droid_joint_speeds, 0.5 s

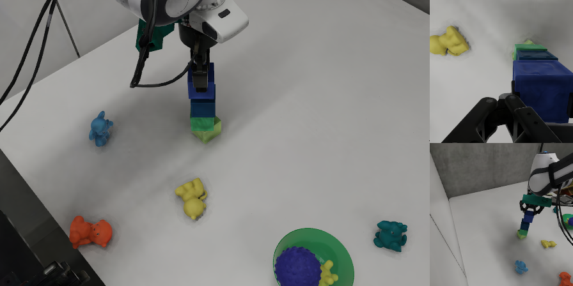R joints 34 37 -23 -100 19 133 48, 648 162 221, 0 1 -100, 70 71 1, 48. Camera 283 -246 831, 38 38 -84, 71 -70 0

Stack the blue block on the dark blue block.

[-0.01, 0.05, 0.01, 0.00, 0.02, 0.04, -0.02, 0.91]
